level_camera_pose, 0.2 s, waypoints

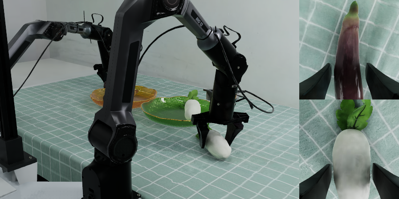R 171 374 865, -7 98 19, 98 3 20, 65. L -155 376 1496, 12 96 25, 93 -2 -38, 54. Camera 403, 0 29 96, 100 0 0
R543594466493598519598503520065 L461594624512596525593498462054

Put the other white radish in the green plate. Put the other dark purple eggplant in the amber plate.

R543593466494598519598502520003 L461594624512596525593498462000
